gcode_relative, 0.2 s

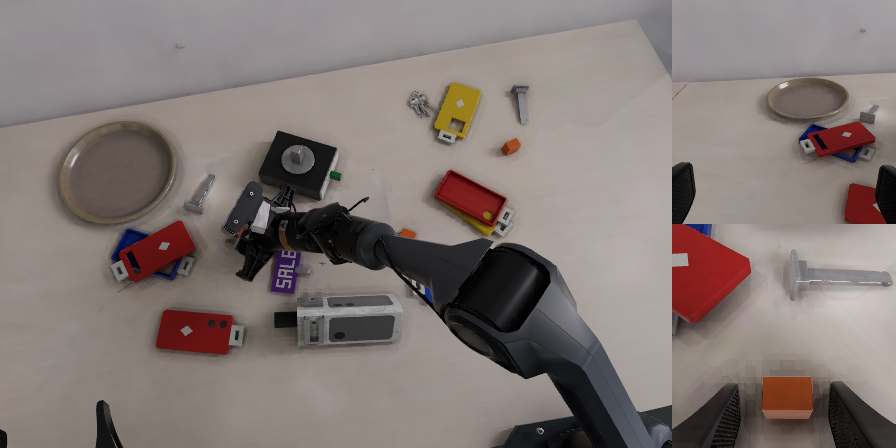R 442 104 17, 43 63 -64, 83 -56 0, 46. L 179 316 192, 97 8 -23, 5 -99 -10, 100. Camera 116 11 764, 37 -8 -92, -21 -98 0

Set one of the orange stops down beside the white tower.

T1 G91 G1 X0.0 Y0.0 Z0.0 A0.0 B0.0 C0.0 S3.2
